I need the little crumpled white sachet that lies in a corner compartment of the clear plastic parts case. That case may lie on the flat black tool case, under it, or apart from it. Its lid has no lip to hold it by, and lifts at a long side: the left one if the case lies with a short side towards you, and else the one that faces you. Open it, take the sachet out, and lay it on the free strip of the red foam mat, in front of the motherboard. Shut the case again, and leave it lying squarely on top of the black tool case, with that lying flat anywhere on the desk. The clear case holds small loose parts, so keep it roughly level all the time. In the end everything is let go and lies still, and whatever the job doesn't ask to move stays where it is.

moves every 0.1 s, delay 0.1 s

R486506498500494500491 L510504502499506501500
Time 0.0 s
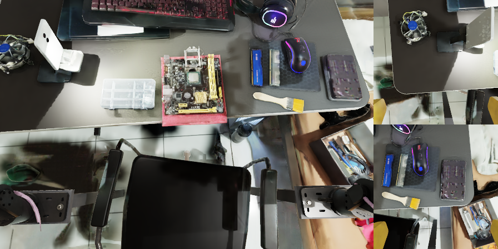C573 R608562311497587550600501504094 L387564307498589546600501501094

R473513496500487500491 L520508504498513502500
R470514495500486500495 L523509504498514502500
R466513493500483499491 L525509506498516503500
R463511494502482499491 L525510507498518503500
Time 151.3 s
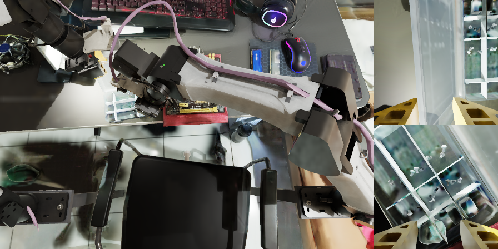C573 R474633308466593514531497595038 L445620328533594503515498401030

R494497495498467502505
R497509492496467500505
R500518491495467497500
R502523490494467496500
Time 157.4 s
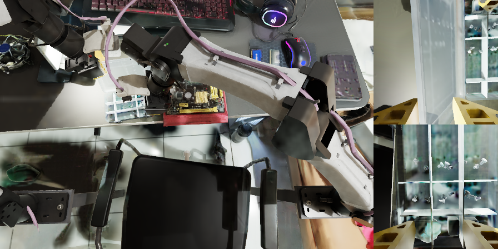C573 R474636309464593493482501598043 L445620328533594503515498401030

R500503500
R500502499
R500502499
R500502499
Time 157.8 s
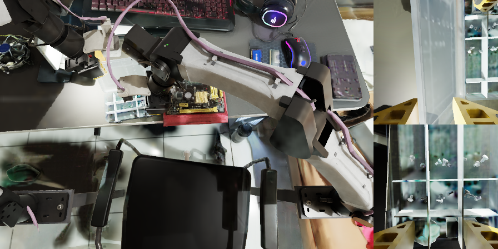C573 R474637309463593492482501598043 L445620328533594503515498401030

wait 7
R500500501
R499499502
R499499504
R499499506
R500499507
R501499508
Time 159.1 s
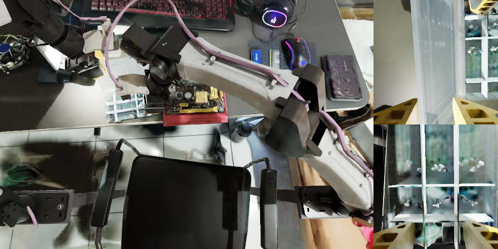C573 R472637310462592492481501598043 L445620328533594503515498401030

R504499506
R505500503
R506500501
R505499501
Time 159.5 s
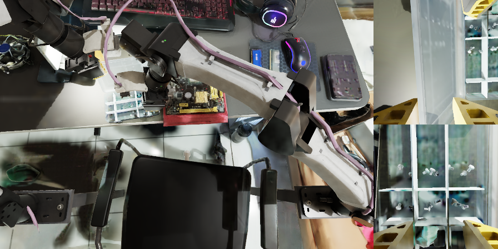C573 R471637312462592492481501598043 L445620328533594503515498401030

R505499501
R505499501
R504499502
R504499501
R504499501
hold
